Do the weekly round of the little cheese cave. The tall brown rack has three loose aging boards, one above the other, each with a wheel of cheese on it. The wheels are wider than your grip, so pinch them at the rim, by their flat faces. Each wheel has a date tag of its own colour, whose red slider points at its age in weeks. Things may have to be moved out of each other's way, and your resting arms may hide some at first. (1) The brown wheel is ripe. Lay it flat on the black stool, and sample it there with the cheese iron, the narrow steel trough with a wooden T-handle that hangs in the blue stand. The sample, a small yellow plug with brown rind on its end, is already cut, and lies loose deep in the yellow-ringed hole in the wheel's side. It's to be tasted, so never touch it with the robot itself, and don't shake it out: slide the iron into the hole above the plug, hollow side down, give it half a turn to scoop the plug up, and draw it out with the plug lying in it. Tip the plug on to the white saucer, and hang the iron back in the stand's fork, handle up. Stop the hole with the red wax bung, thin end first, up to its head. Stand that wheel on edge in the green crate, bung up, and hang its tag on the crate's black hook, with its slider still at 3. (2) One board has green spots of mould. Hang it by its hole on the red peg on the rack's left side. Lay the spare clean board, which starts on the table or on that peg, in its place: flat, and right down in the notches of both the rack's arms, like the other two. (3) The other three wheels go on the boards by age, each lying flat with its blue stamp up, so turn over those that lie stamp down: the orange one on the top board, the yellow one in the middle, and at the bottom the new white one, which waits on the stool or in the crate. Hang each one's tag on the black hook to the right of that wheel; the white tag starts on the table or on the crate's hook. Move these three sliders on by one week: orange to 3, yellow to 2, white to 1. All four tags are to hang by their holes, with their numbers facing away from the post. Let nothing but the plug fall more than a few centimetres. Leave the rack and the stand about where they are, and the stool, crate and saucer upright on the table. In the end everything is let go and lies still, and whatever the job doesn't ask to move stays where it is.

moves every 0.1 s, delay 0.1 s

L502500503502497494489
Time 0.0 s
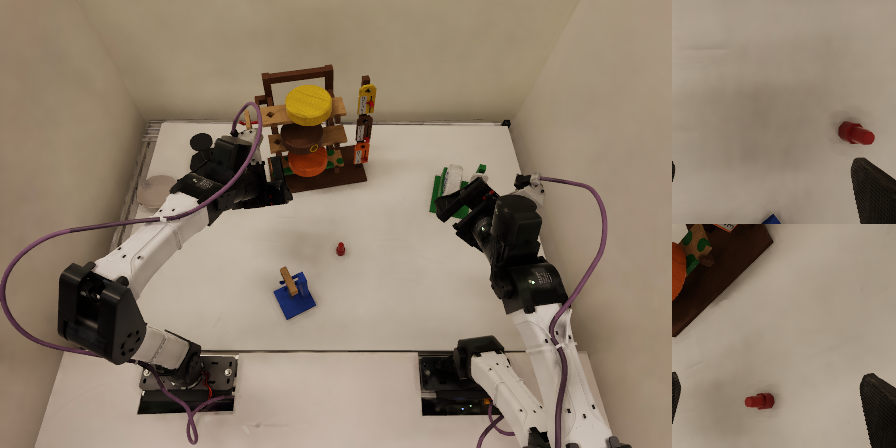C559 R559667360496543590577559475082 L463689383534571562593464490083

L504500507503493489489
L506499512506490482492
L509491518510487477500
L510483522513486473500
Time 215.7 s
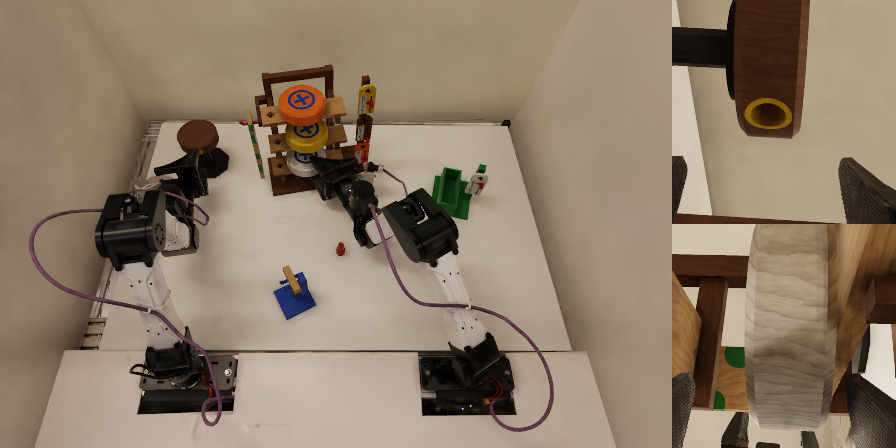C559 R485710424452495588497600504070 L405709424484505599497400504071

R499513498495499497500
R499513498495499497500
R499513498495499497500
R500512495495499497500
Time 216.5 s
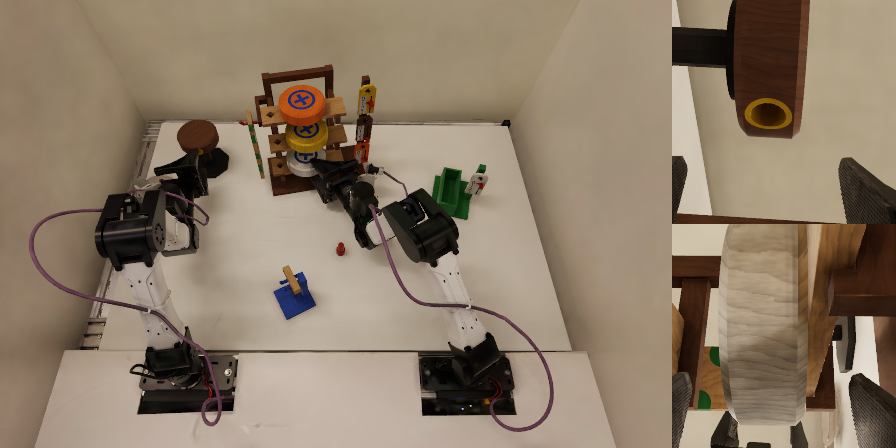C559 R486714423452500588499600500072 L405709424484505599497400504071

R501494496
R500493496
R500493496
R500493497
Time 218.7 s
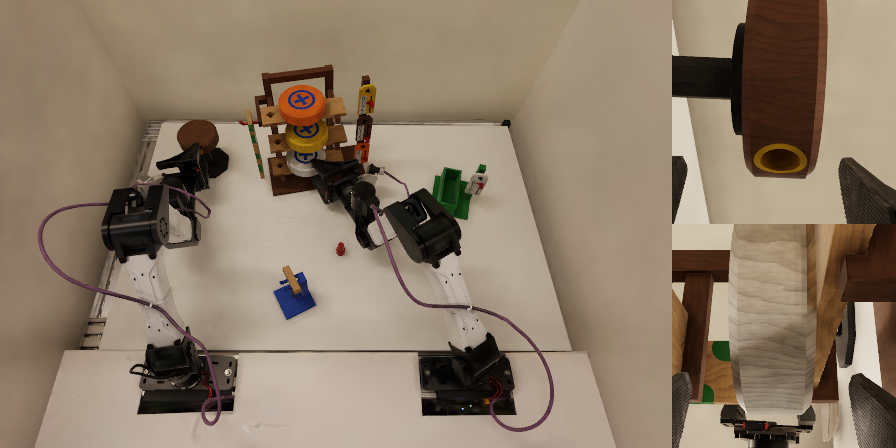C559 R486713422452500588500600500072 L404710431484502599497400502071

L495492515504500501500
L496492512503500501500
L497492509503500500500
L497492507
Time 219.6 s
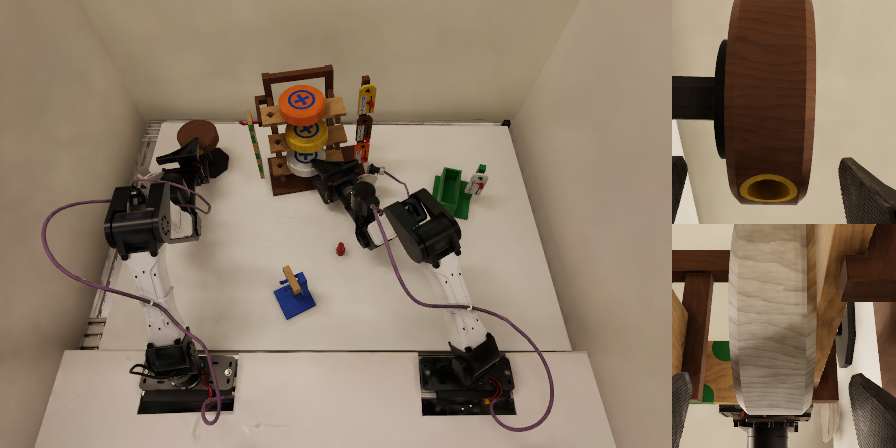C559 R486713422452500588500600500072 L404709435484499599497400499071

L498499501
L498501500
L498501500
L498501500
hold
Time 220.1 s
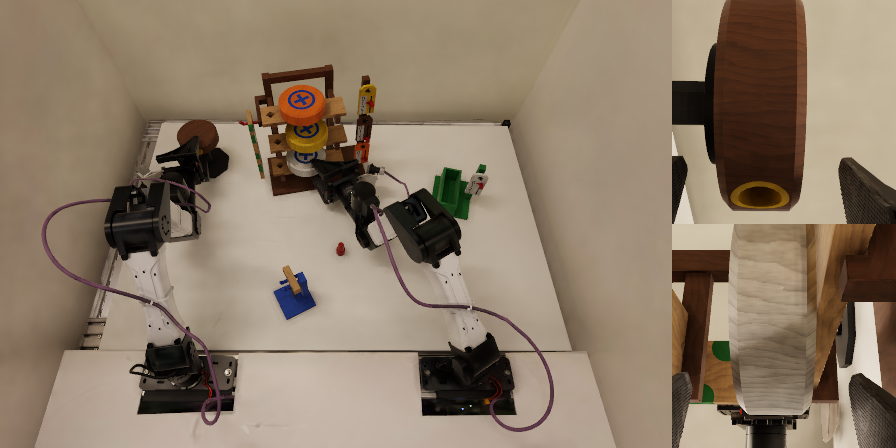C559 R486713422452500588500600500072 L404708435484499599497400498071

hold
hold
L499499500500500500460
L500499500500500501460
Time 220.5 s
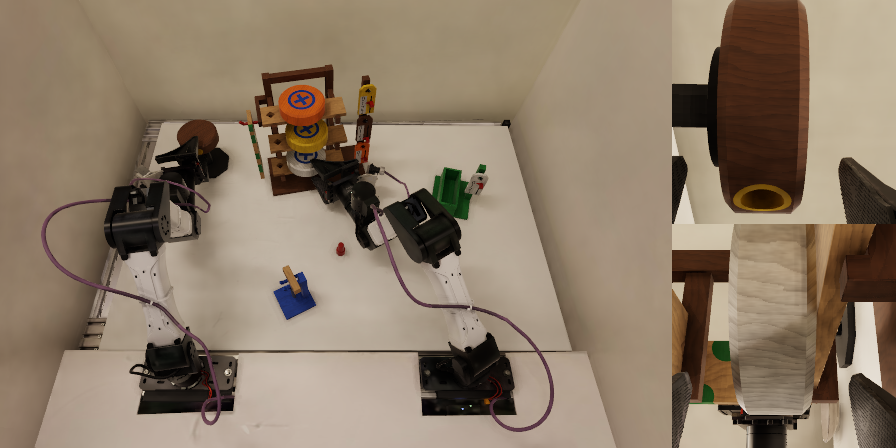C559 R486713422452500588500600500072 L403709435484499599497400498066

L500499500500500500460
L501500500500500500466
L501500500500500500467
L500500500500500501467
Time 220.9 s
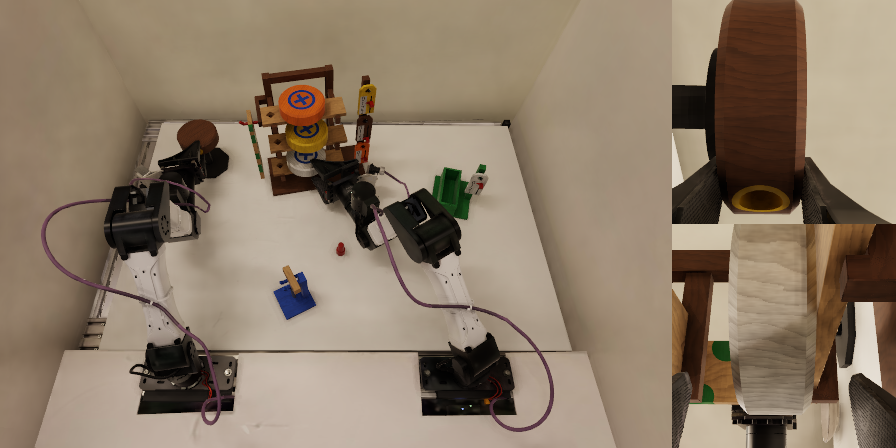C559 R486713422452500588500600500072 L403708436484499599497400498034

L500497500
L500494500501500501490
L500492500
L500489500502500501490
L500489500
L500490500
L500489500
L500490500
L500490500
L500490500
L500490500
L500490500
L500490500
L501491500
L501491499
L500491499
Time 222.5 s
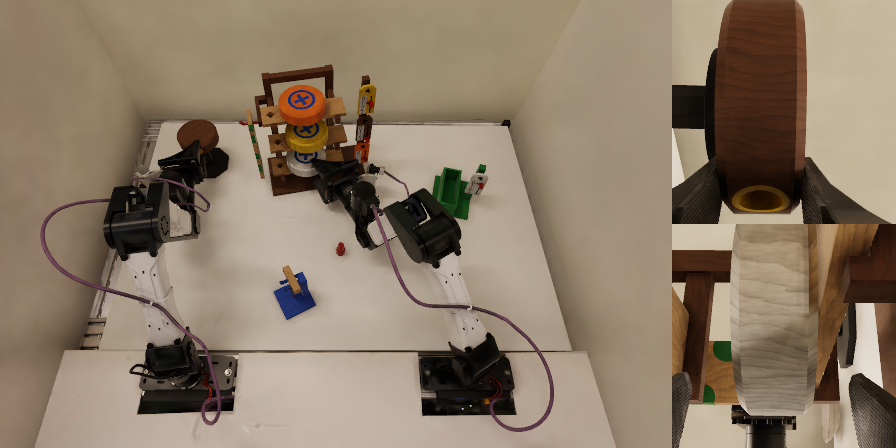C559 R486712422452500588500600500072 L403708436484499599497400499034

L501491499
L501492499503500500490
L500492499503500500490
L500492499503500500490
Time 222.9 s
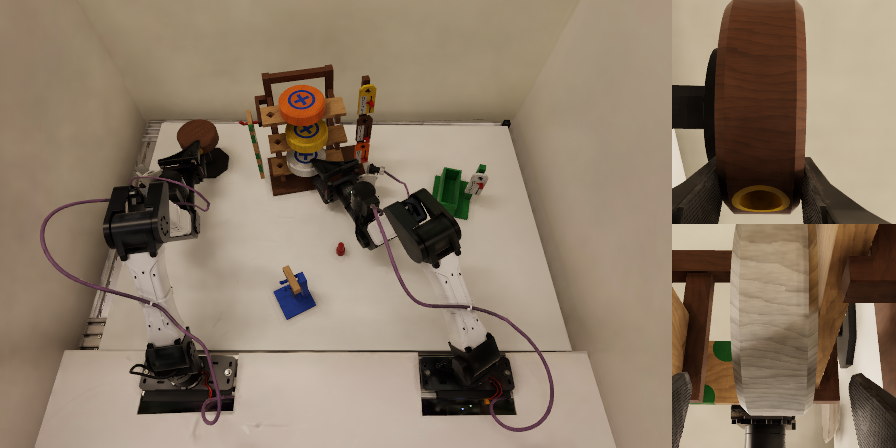C559 R486712422452500588500600500072 L403708436484500599497400499034

L501492499
L500493499
L500494499
L501496499
L501497499
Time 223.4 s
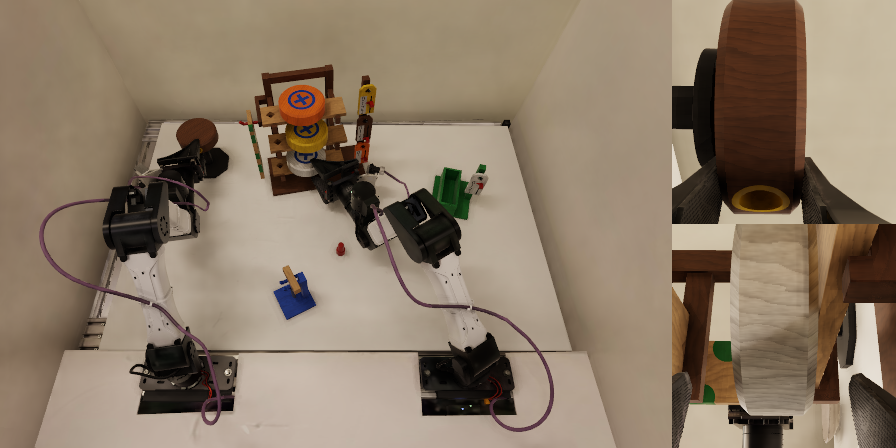C559 R486712422452500588500600500072 L403707436484499599498400498034

L500498499
hold
hold
hold
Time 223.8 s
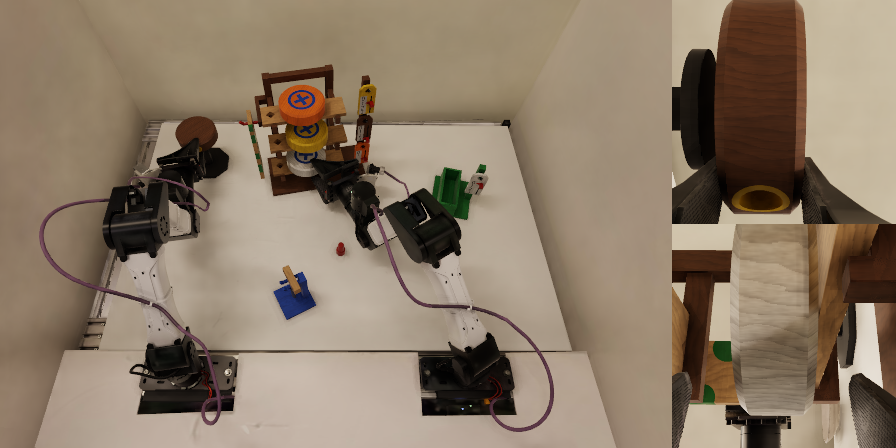C559 R486712422452500588500600500072 L403706436484497599498400496034

L500503500
L500503500
R504501493498500499500 L502496493
R507501487497500499500 L503490486
R513502478495500497500 L505485475497502502490
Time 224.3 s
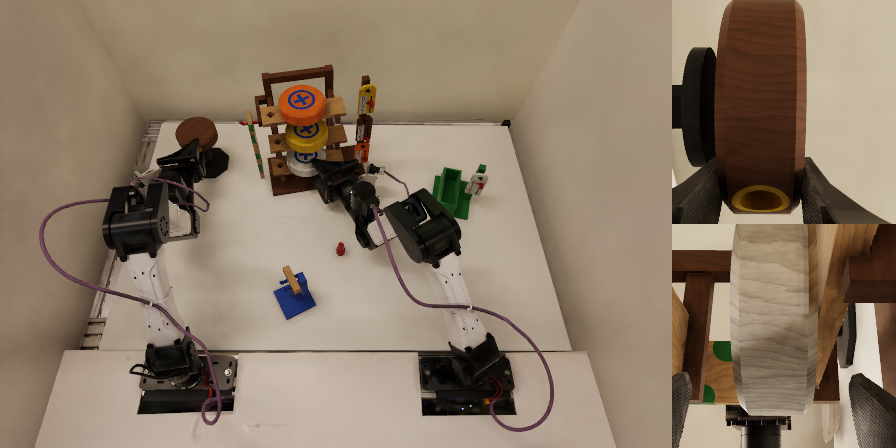C559 R486713422452501588500600499072 L403706434484498599498400497034

R518498471495500497500 L506478469497504503490
R519480469498499499480 L507480463494507505490
R518467470501498500480 L507487460490508506490
R517464469503497501485 L508498459486509507490
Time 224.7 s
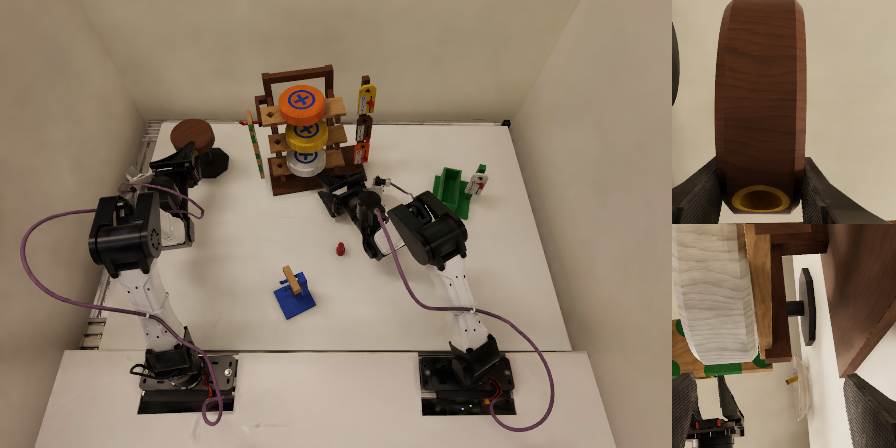C559 R491718413451510587505599491060 L404696424486496599499400496034

R519468465503497501500 L510505459483510507490
R521473461503498501500 L511510460482511507490
R523475458504498501500 L512513460481511506490
R517476469505499501500 L510520472483509505490
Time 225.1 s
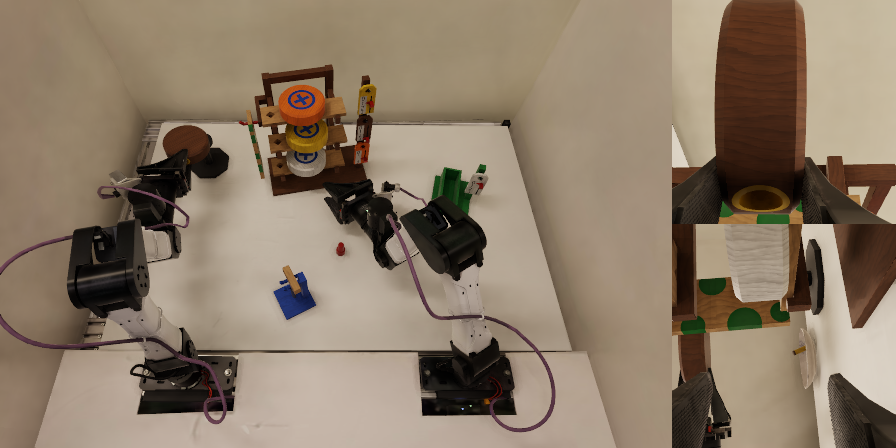C559 R496713403449512585506599489052 L405688410493501600506400502034

R516474468506499502500 L510523473483509504490
R517475465506499502500 L510525473482509504490
R521478456505499502500 L509525467480509504490
R517478467505500502500 L508520474483507503490
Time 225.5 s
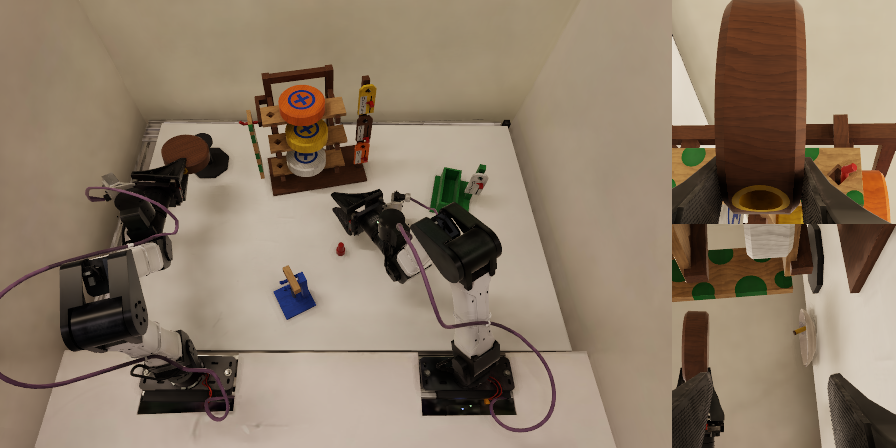C559 R501711393449513585507599489052 L406686401499508600512401509034

R515476467506500502500 L510518476485508503490
R515478464506500502500 L512524476483508502490
R519481455504499501500 L512527472480509502490
R515482466505500502500 L510526477483507501490
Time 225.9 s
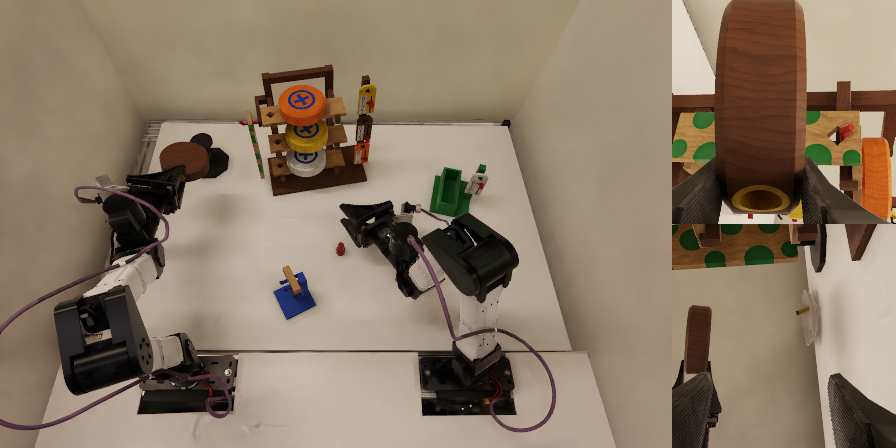C559 R506708382448512584507599490052 L408682394503514599517402513034

R516480468505501502500 L517524478482508502490
R517483465505501502500 L523526480481510503490
R520487458503501501500 L528527479479510503490
R518485465504502501500 L538523485479512504490
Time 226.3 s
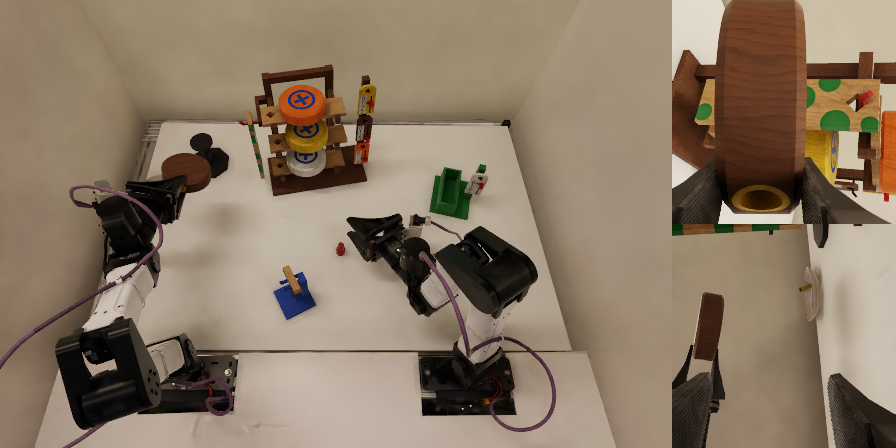C559 R510705372446511584507599491052 L410683387506522597522405521034

R515485473504502502500 L547520492479513505490
R514489479503502501500 L548518497480512506490
R511495485506502493500 L545519500480510507490
R508497490511501486500 L542520501480508508490
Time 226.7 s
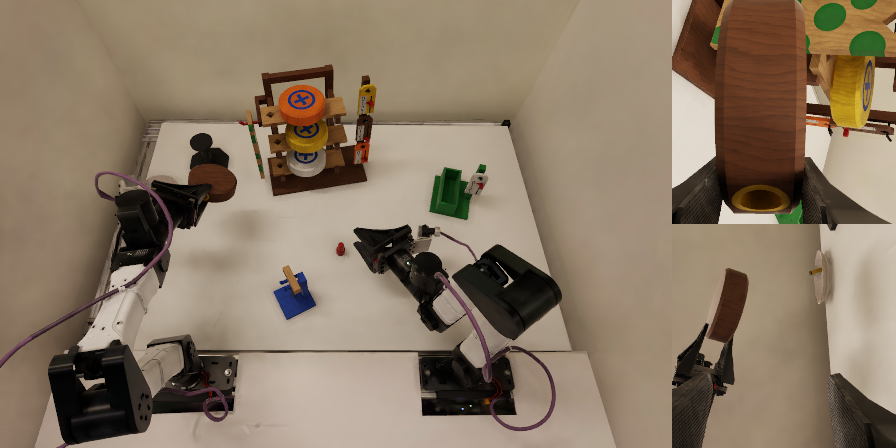C559 R513701364446508584505600494052 L425685383518535592530409528034

R505502494514501479500 L541521502480507509490
R505508496510501481500 L527521503483504507490
R505510496513501474500 L527522502483504508490
R505508496518501468500 L529522502483504508490
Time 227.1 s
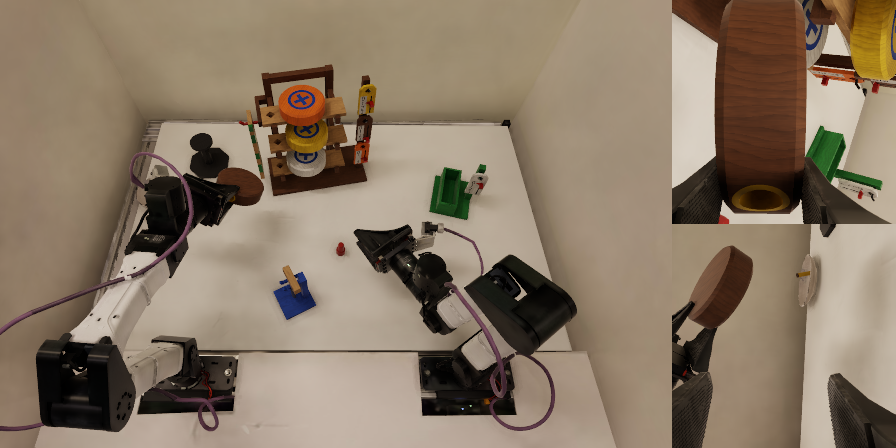C559 R513699362446506584521597507052 L440687382525546585539415535034

R505506497523501462500 L538520504482506509490
R504505498519501469500 L532517502485506507490
R504508501520501467500 L531518501484505507490
R504507502521501464500 L530519501483504508490
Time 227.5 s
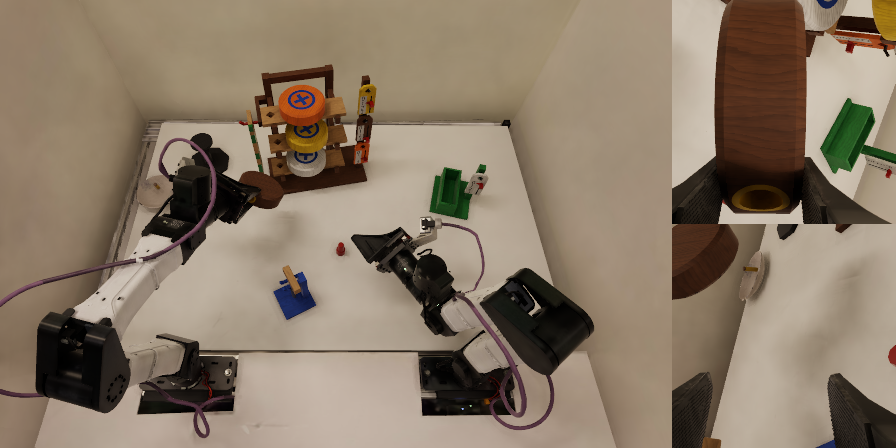C559 R513699361446506584546586523052 L450689383528554579547420538034

R504504501525501460500 L539519502482505509490
R504499501521501469500 L532518501484505508490
R505500502522501467500 L531520498484505508490
R506504503523502464500 L530522498483504509490
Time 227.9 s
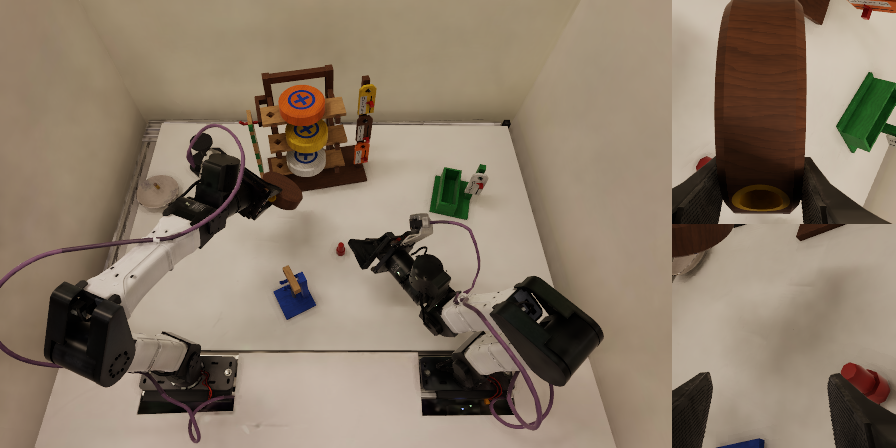C559 R513699361446506584568561539052 L462689384531562572554426541034

R505502502526501460500 L537522500482505510490
R505499502521501469500 L531520498484505508490
R507498503522502468500 L531522495483505509490
R507498504524502466500 L530523494482505510490
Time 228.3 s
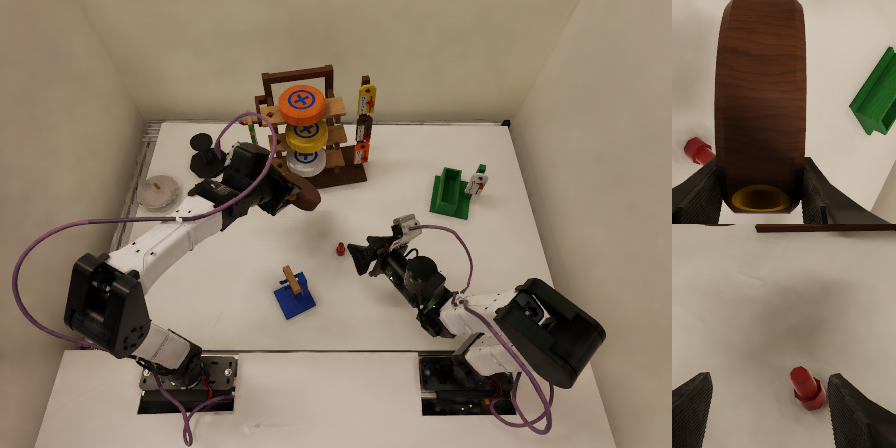C559 R512700361446508584582528550052 L474691385532569565560432543034

R505498502527501461500 L537523496481506511490
R505497503521501470500 L530523494484505510490
R506498504519502472500 L528526490483506511490
R507499504517502475500 L523526489482505511490
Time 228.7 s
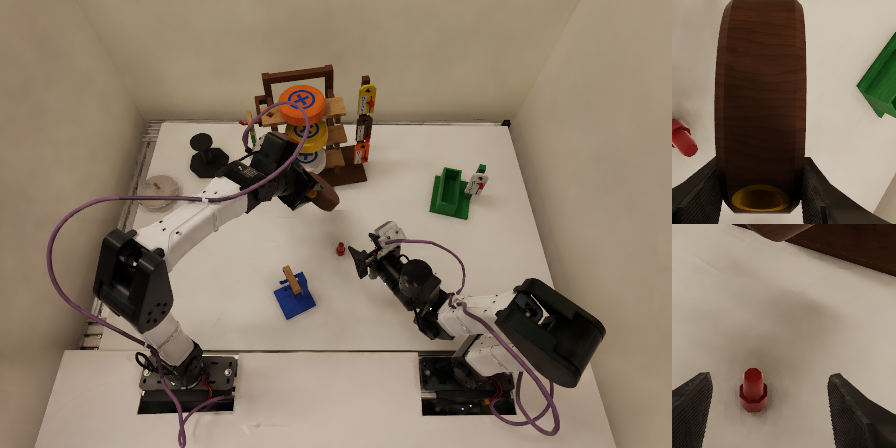C559 R512700360446507584584490554052 L485692386533575557566439543034

R505500502516502476500 L524523493483505511490
R504499501513502481500 L519523492485504510490
R501497507509503488500 L515525486485504511490
R499495511506504494500 L511525485485503510490
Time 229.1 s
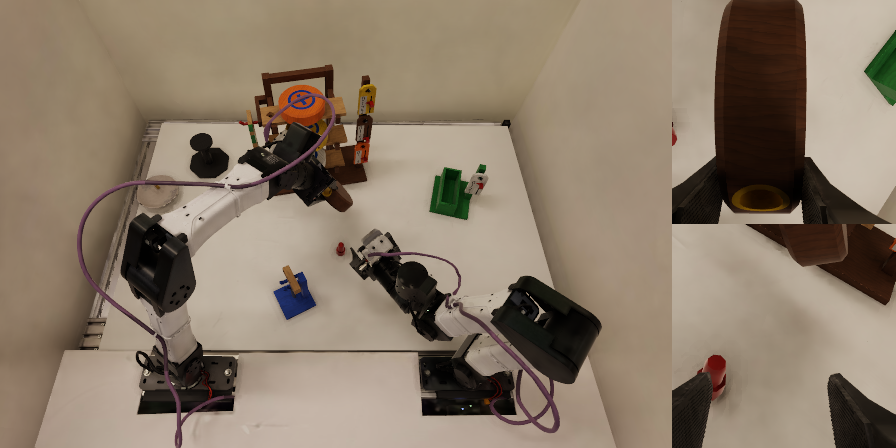C559 R512701360447509584577464552052 L494693387532581550571445544034

R497495514503504498500 L510523487486503510490
R498494511502504500500 L506523489487502509490
R499493510502504501500 L501523487488501509490
R499493510502503501500 L497522486489501508490
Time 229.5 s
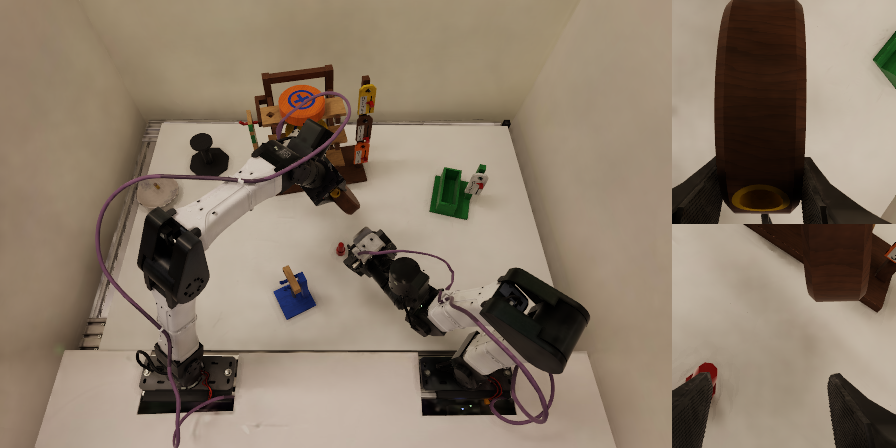C559 R510702363448510585576461552052 L498693387531583546573448544034

R499496511501504501500 L496520486490501507490
R499496511501504501500 L496519488491501507490
R499496510501504501500 L497519489491501506490
R502495507501504502500 L497518489492501506490
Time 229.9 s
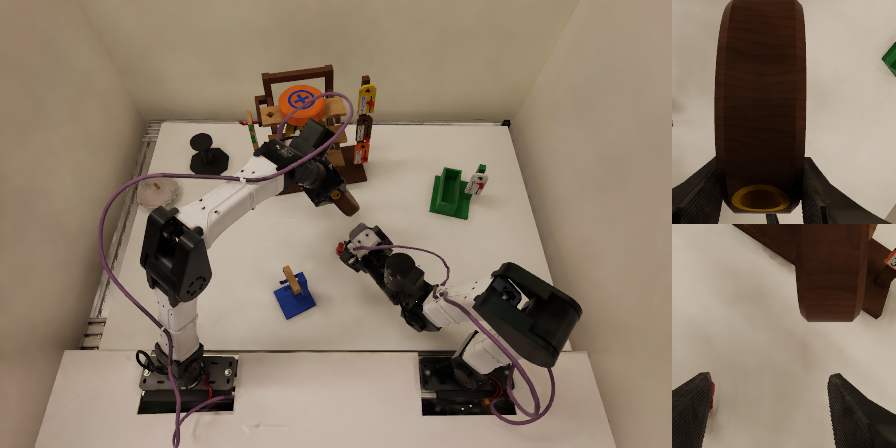C559 R508702365448510585576460551052 L498694387529585544574451545034

R504495505501503502500 L496515489493500505490
R505495504501503502500 L495509491495500504490
R505495504501503502500 L496502494497500502490
R504495503501503502500 L497499498
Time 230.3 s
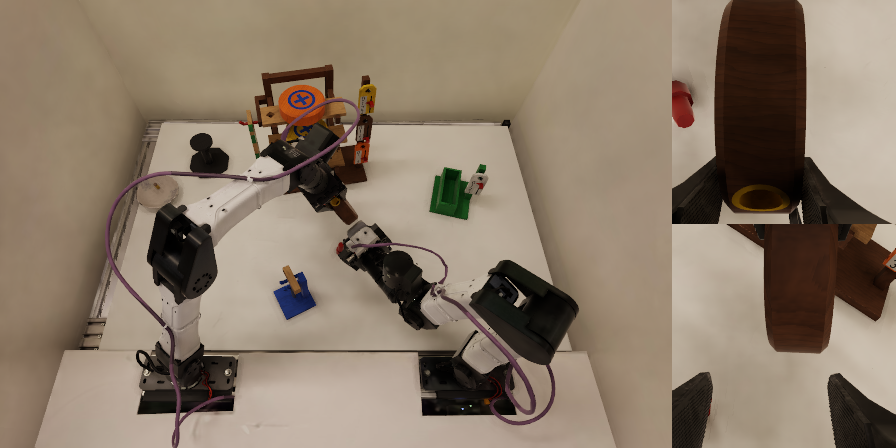C559 R508702366449510585577460550052 L498699384526588539577457547034

R503495502501503502500
R503495502501502501500
R502495501
R500495501
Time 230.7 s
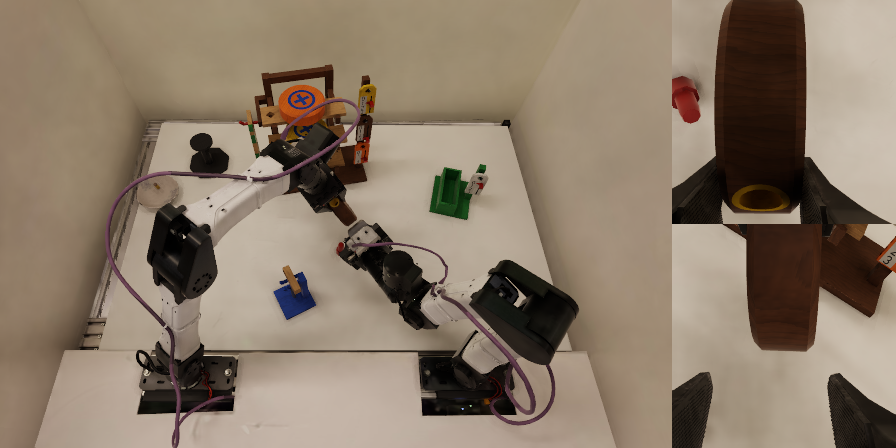C559 R509702367451510586578460549052 L497699383525589538577458548034

R500495500
R500496500
R500498500
hold
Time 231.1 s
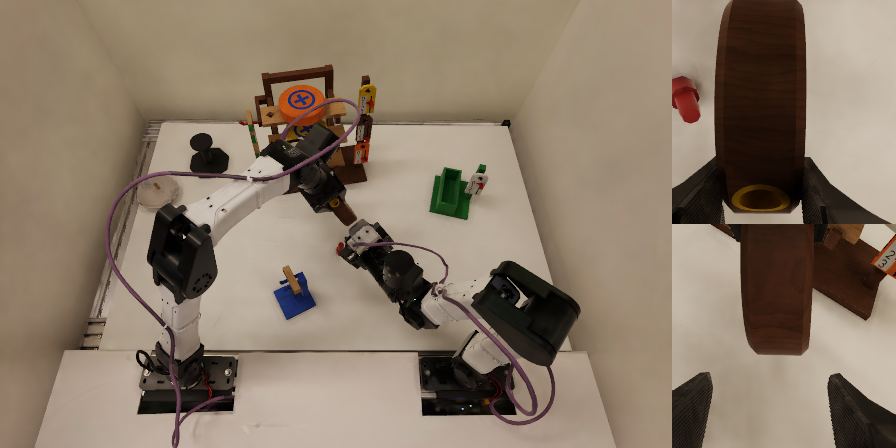C559 R509700367451509587578461548052 L497699383525589538577458548034

hold
hold
R495501508500501500500
R492501514
R491502515
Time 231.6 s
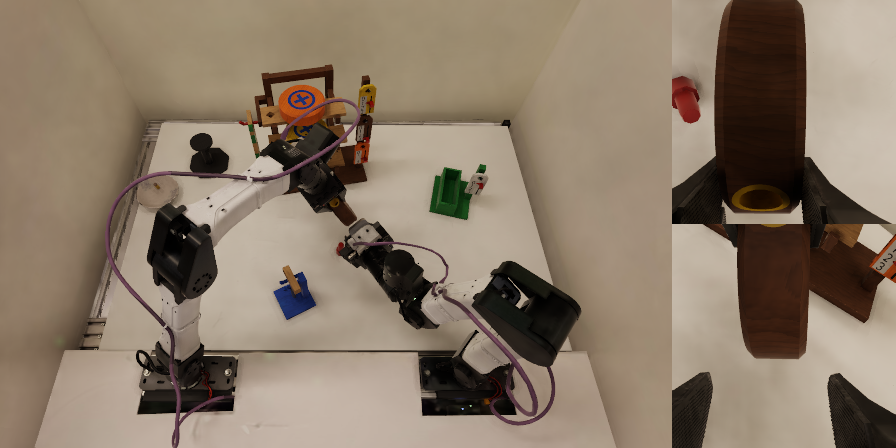C559 R508700368451508587579461548052 L497699383525589538577458548034

R492506514499502499500
R493507511
R492506511
R494506510
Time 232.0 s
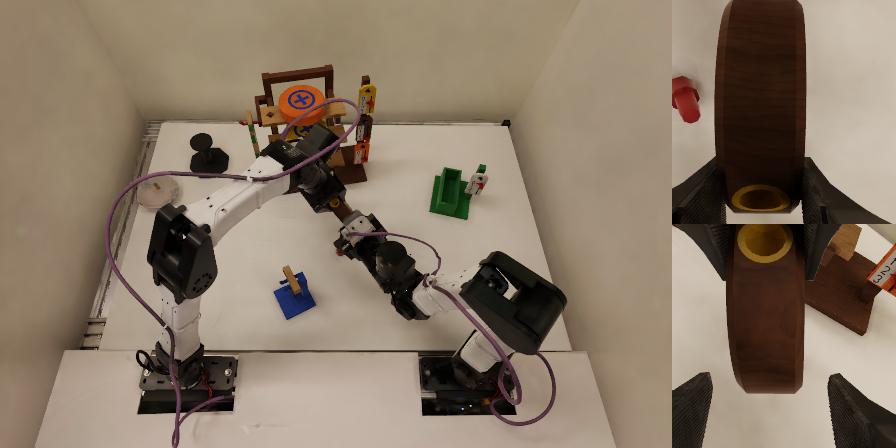C559 R506699373453508588580461546052 L497699383525589538577458548034

R495506508
R494505507499501499500
R494505507
R493506507
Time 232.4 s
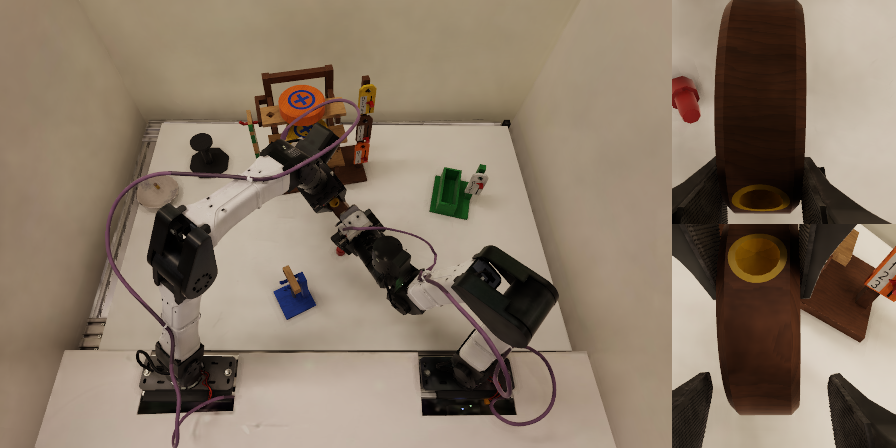C559 R505699376454508589580461545052 L497699383525589538577458548034

R496509504
R499510502
R500509501
R500508501
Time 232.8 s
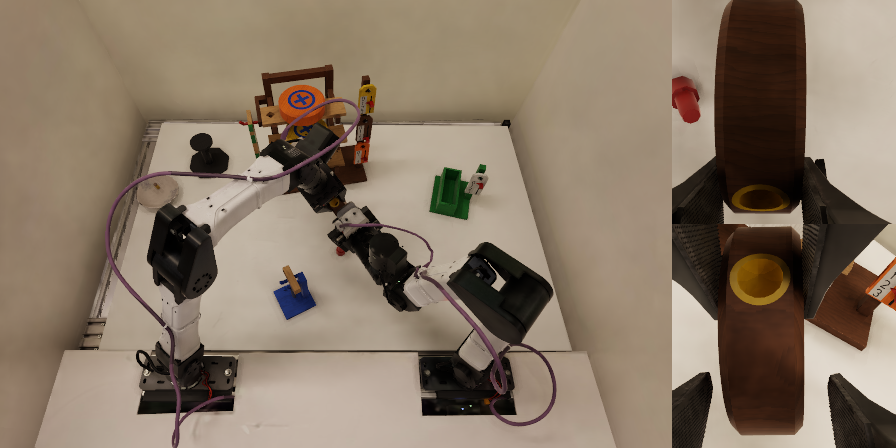C559 R504699377454507589581461545052 L497699383525589538577458548034

R500508500
R500508500
R500507500
R500505500
R500502500
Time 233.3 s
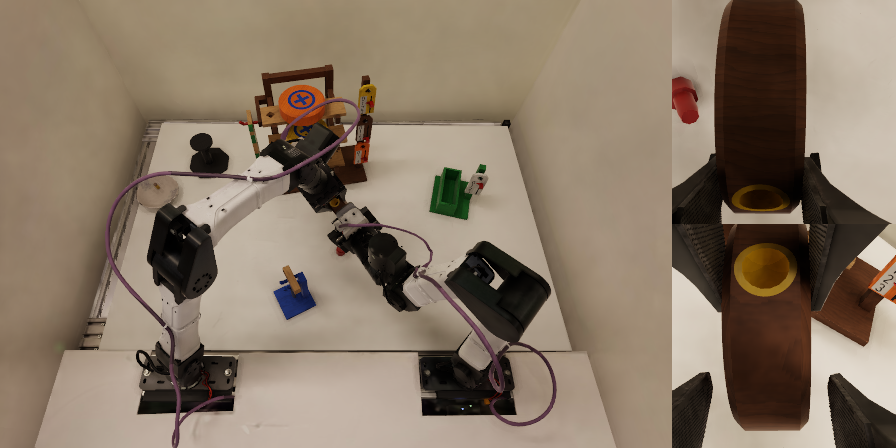C559 R504701377455509589580461545052 L497698384525589538577458548034

hold
hold
hold
R500500500500500500460
R500500500500500500460
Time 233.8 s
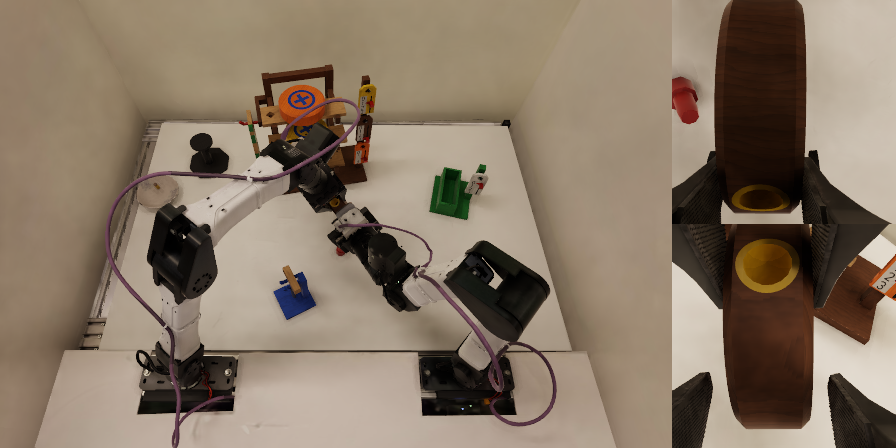C559 R504701377455509589580461545047 L497698384525589538577458548034

R500500500500500500460
R499500499500499500467
R499500499500499500467
R499500499500500500467
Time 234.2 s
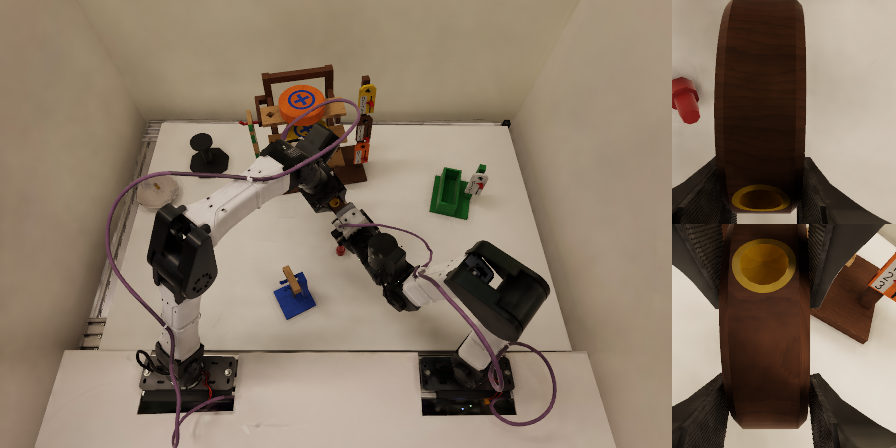C559 R504701377455509589580460545034 L497698384525589538577458547034

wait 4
L500500500500500500539
L500500500500500500539
L500500500500500500536
R500496501 L498502498
R500493501502500503490 L498503497
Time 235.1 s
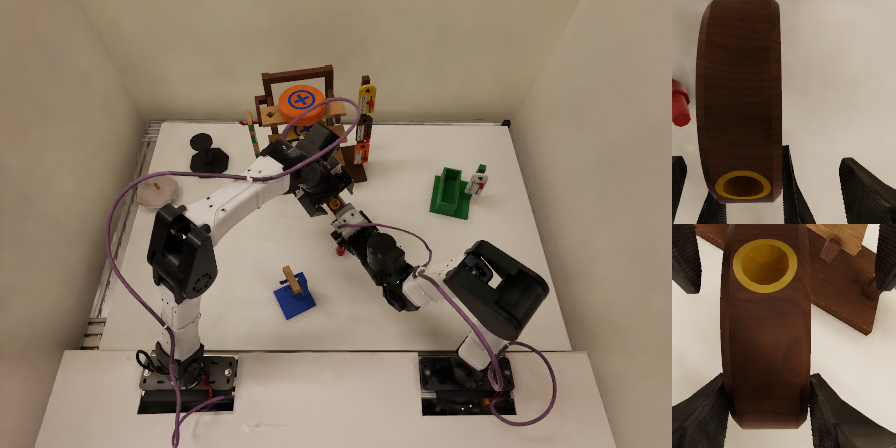C559 R504703377455512589579460546034 L498698384526588540576456547072

R500493502502500503490 L498503496
R500493501502500503490 L498503496
R499493501502500503490 L497499495
R498493500502500502490 L495496494499500501500
R499494500 L496496495
R499496500 L496496495
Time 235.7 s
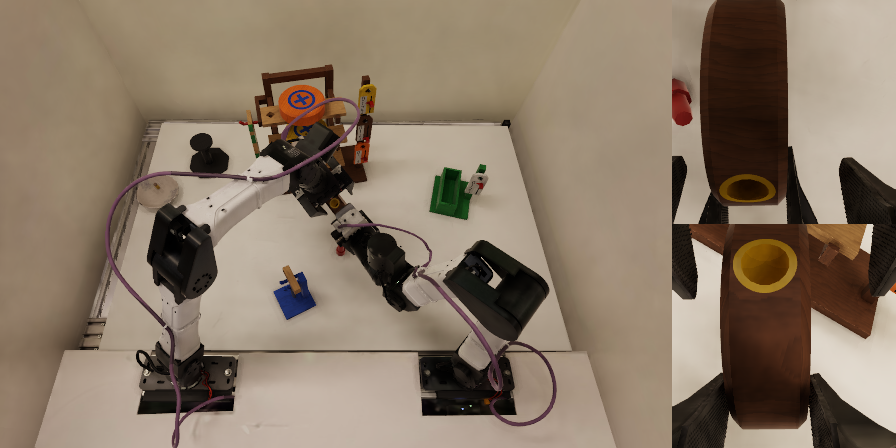C559 R504702377455511589580460545034 L498698384526588539577456547072

R501497501 L497498496
R500498501 L497500496
L497501496
L497501496
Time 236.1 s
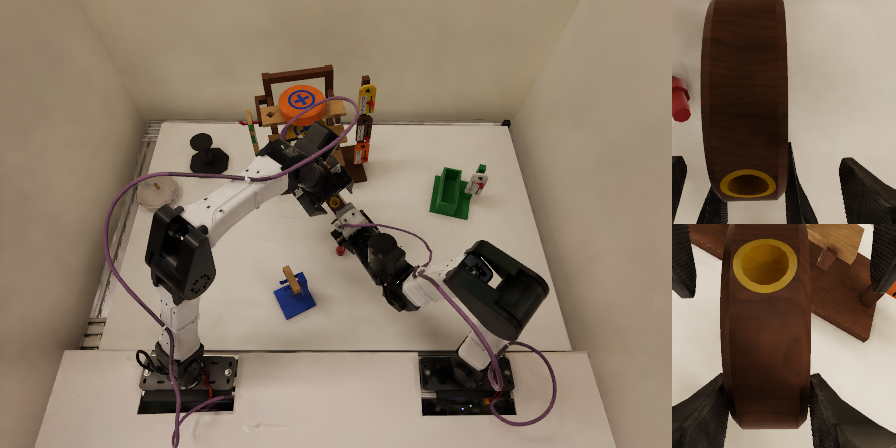C559 R504702377455510589580460545034 L498697384527588540576456547072

L497501497
L498501498
L499500498
L499500499
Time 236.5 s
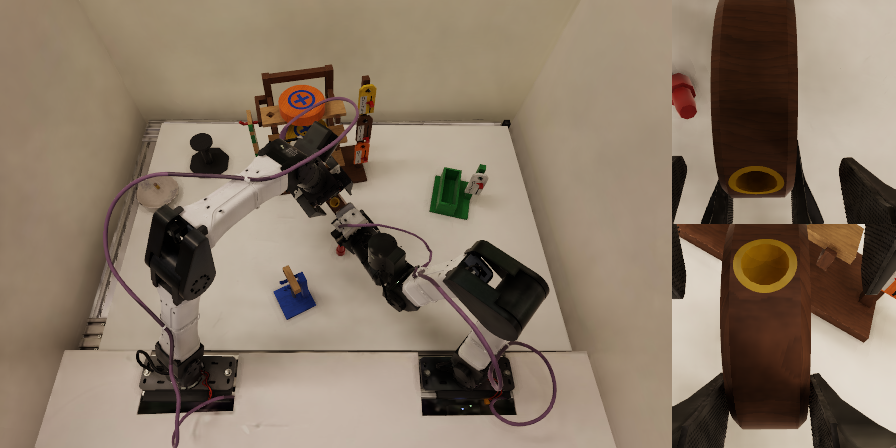C559 R504702378455510589580460545034 L497697383526588539577457547072

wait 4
L498495498501500499500
L497489495502500498500
L495482491504500497500
L495477490505500497500
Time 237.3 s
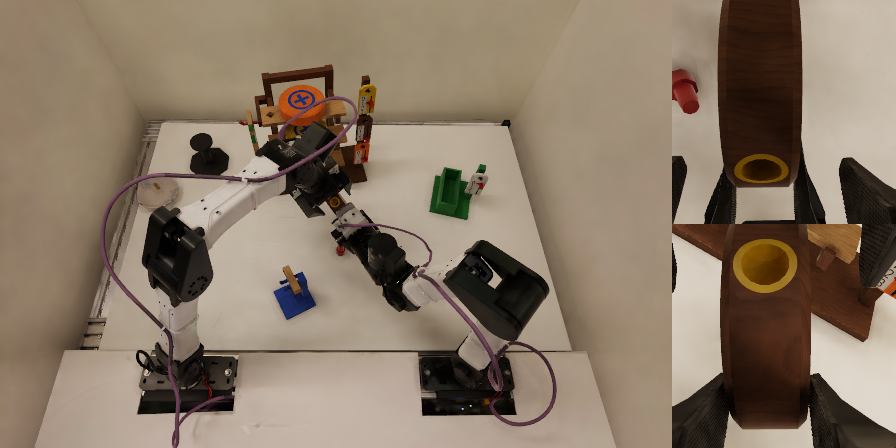C559 R504702378455510589580460545034 L496695382526588540576456547072

R509498504500502502490 L495476490505500496500
R519498507499505504490 L497477492505500496500
R531496512499509506490 L498489495503500498500
R541495515498512509490 L500497499
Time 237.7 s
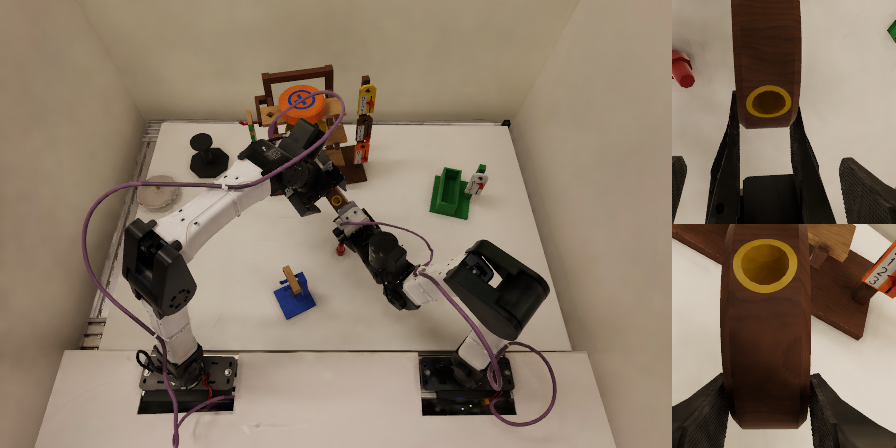C559 R506701379458509590582461542034 L494686379531584544574450544072

R543495512498512509490 L501504501
R545497511498512510490 L501508502
R545499510497512510490 L501508502
R546500511497512510490 L501508502
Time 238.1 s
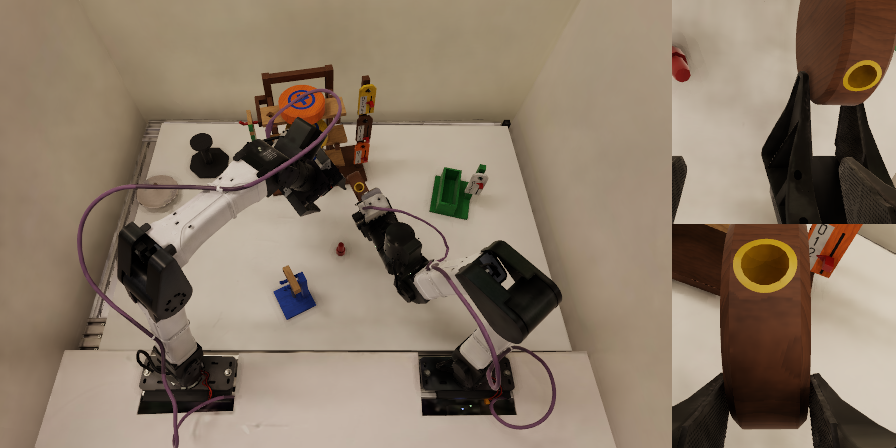C559 R519698386470506595590468531034 L494684378531584545574449544072

R534502505497509508490 L502506503
R533503504497508507490 L502504503
R534505505496508507490 L502503504
R541506508496510508490 L502503504
